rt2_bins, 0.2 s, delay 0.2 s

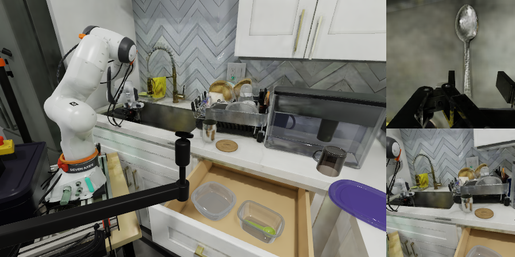R 279 453 99, -2 -12 -99, -40 91 -11, 56. Camera 110 -771 664, 42 80 -42, 89 -46 0

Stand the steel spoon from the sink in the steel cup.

0 144 131 101 139 133 131 176
